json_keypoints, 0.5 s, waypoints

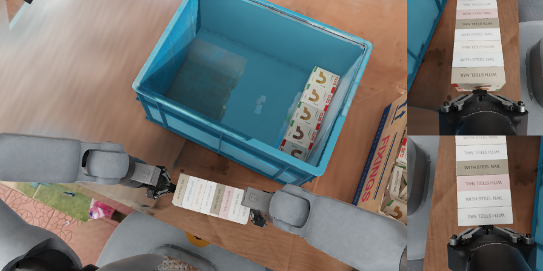R 300 -118 57, 1 19 -98, 100 8 2, 0. L 271 105 50, 9 -47 -88, -99 -11 -4, 0. Camera 157 -28 1098, 28 11 -95, 37 -93 0
{"right": {"points": [298.7, -140.4, 174.7, 289.8, -118.6, 56.6, 309.7, -116.9, 57.1]}, "left": {"points": [260.1, 161.8, 155.1, 261.1, 104.1, 49.4, 281.0, 106.3, 50.3]}}

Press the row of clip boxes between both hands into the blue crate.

{"right": {"points": [297.0, -133.0, 231.0, 289.8, -107.5, 113.5, 309.8, -108.1, 113.9]}, "left": {"points": [299.0, 153.1, 216.0, 292.4, 94.2, 111.2, 312.3, 93.6, 112.2]}}
